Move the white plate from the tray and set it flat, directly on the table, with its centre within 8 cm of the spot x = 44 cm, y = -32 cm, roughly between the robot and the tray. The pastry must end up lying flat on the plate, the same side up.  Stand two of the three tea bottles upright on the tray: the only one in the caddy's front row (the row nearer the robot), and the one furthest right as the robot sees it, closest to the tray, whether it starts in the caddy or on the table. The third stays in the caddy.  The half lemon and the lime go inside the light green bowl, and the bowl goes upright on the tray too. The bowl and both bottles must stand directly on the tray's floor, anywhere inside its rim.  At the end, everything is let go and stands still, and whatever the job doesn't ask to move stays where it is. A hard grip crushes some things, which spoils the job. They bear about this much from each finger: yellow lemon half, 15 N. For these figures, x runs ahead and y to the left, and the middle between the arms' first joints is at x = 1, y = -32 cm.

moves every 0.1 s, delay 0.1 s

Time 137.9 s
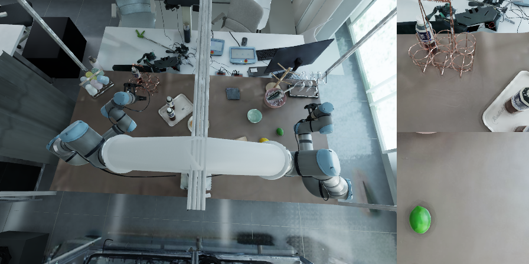C572 R716837375514599501598486514088 L389804411502587549600500496088

L495496499
L497498500
hold
hold
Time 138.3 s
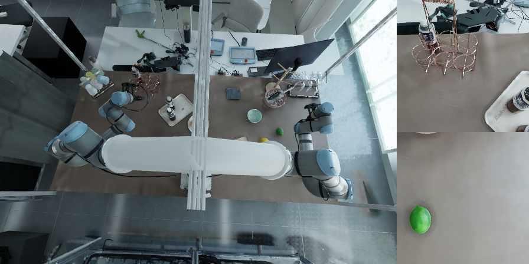C572 R716837375514599501598486514088 L387803411502587549600500496088

hold
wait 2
R482487491500508501500
R464474483501516503500
R464475483501515503500
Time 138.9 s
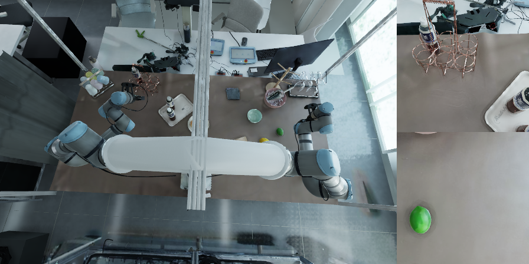C572 R714835374514599501599486510088 L387802411502587549600500496088

R471481486501512502500
R482488491500507501500
R491494495500504501500
R496497498
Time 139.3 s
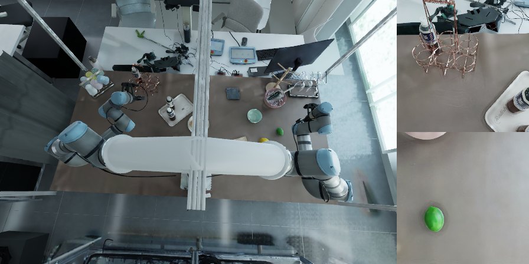C572 R708830371512599501599488501088 L387803411502587549600500496088

R498499499
hold
hold
hold
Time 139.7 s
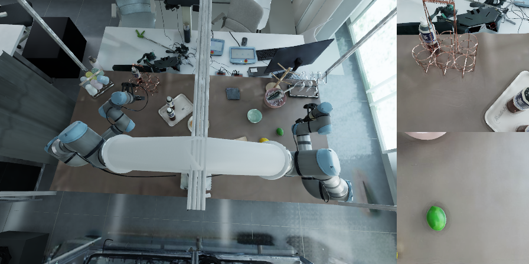C572 R707830371511599500599489499088 L387803411502587549600500496088

hold
R500501500
R497502502500500499500
R492505504499501498500
R486508506499502497500
R478512509498503496500
R471514512498504495500
R463518514498504494500
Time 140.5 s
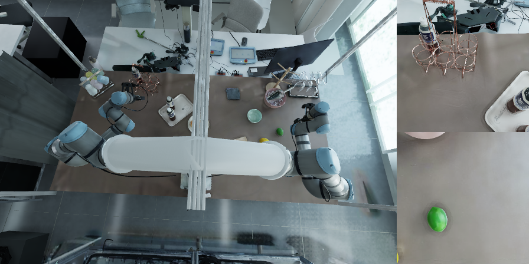C572 R703832372514599499599486497088 L387803411502587549600500496088

R456522515499505493500
R448526515500506492500
R441529514500506492500
R433533513501507492500
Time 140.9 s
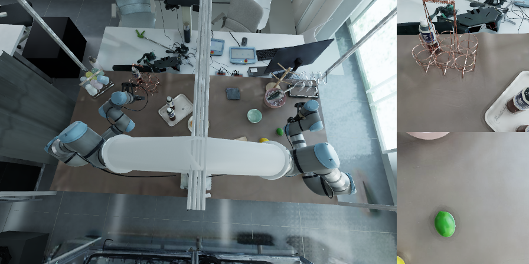C572 R693838376520598496598480493088 L387803411502587549600500496088

R426536510502507492500
R418539507503508493500
R412541502505508493500
R405543496506508495500
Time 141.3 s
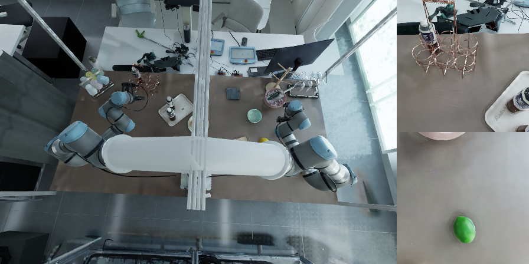C572 R675847379526597496596474486088 L387803411502587549600500496088

R400545489507508496500
R395546482507509498500
R391547474508509500500
R388546466508510501500
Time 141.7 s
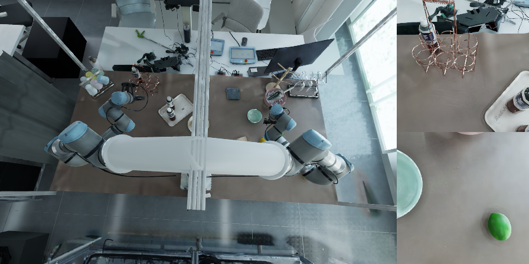C572 R652858377529596499593471478088 L387803411502587549600500496088

R386545457508510503500
R386542449508510505500
R413531458506508505500
R414529452505508506500
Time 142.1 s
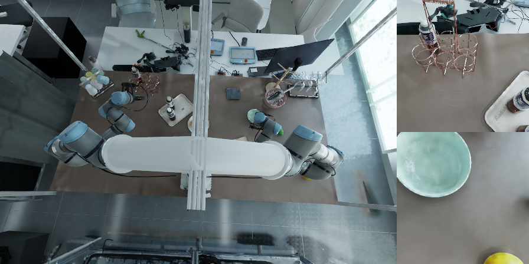C572 R625868368528596503591475468088 L387803411502587549600500496088

R414527445505509508500
R409526435504511509500
R405525426504512511500
R406521420503513512500
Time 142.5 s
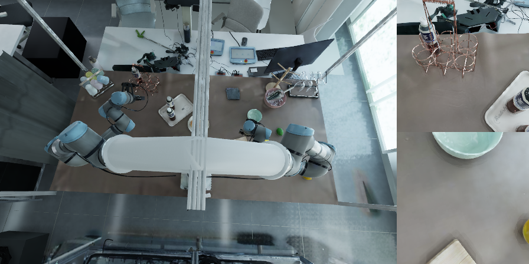C572 R604875356522597505590482460088 L387803411502587549600500496088

R410517416501514512500
R416513415500514512500
R423509416499514512500
R431506418498513511500
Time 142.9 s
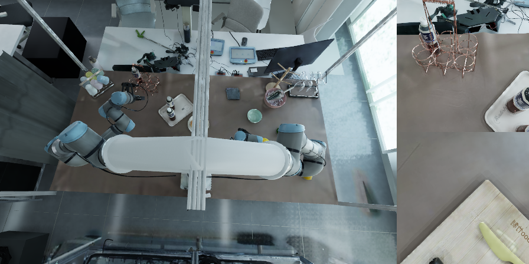C572 R582879337513599505586491450088 L387803411502587549600500496088

R439502423498512511500
R447500429497511510500
R455498437497510509500
R463497446497509507500
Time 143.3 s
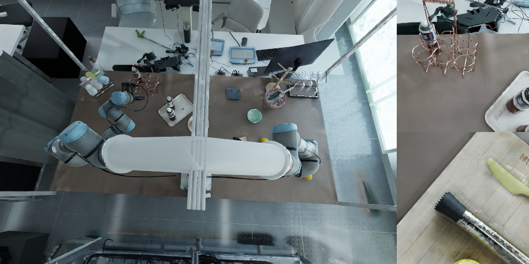C572 R569880321506600503582497442088 L387803411502587549600500496088

R471496456497507506500
R479497468498506504500
R486497480499504503500
R491498488
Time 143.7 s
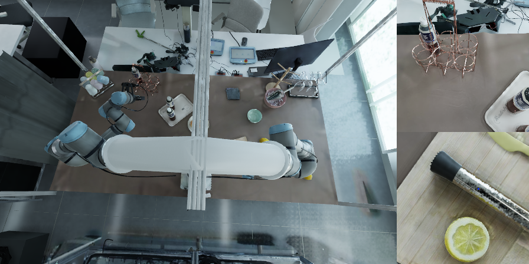C572 R561880310501600500577499437088 L387803411502587549600500496088

R494498494
R496499497
R497499498
R497499498
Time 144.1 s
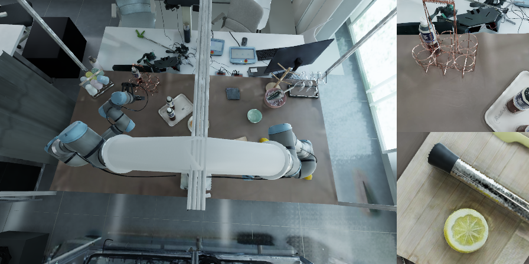C572 R560880309500600500577500436088 L387803411502587549600500496088

R498499499
hold
hold
hold
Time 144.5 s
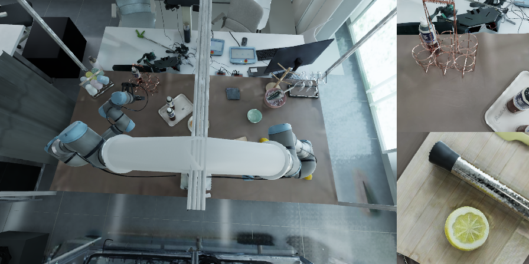C572 R560879309500600500577500436088 L387803411502587549600500496088

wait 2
R503503505
R505506509
R508509514
R511513517
R512514519
R510511515
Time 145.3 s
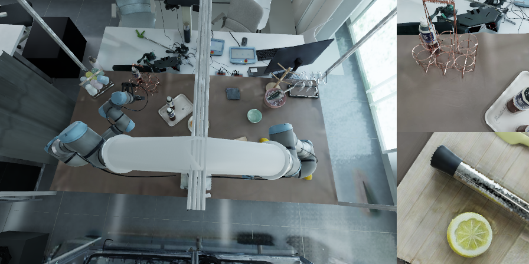C572 R561881312499600500577501436088 L387803411502587549600500496088

R509514513
R508516511
R507519510
R507521510
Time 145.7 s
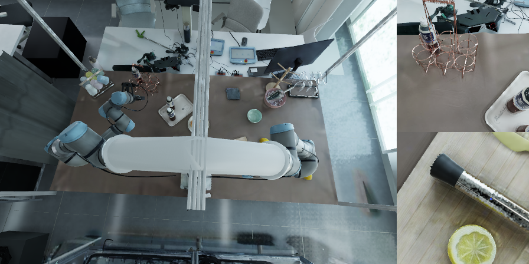C572 R563884315499600500577501436088 L387803411502587549600500496088

R507521510
R505519508
R504516506
R502513503
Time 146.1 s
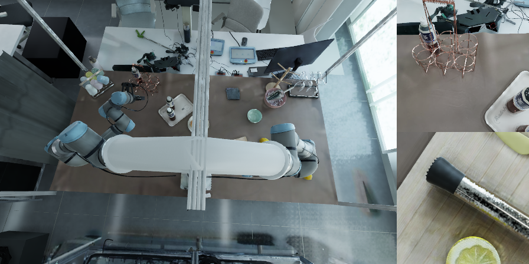C572 R564889317500600500577500436088 L387803411502587549600500496088

R502511502
R501509501
R501507501
R501505501500500499472
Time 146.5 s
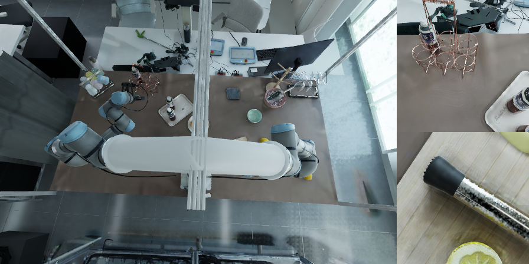C572 R564891317500600500577500436088 L387803411502587549600500496088

R501504501500500499472
R501503501500500500472
R502502501
R502501501500500500483
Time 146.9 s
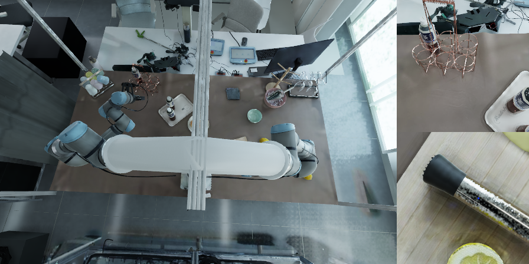C572 R564892317500600500577500436062 L387803411502587549600500496088

hold
hold
hold
hold
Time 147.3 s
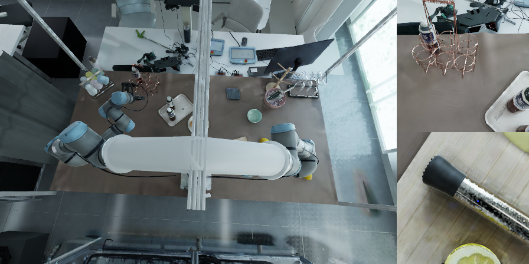C572 R564892317500600500577500436060 L387803411502587549600500496088

hold
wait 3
R502479504
R505459508
R515448523500499500500
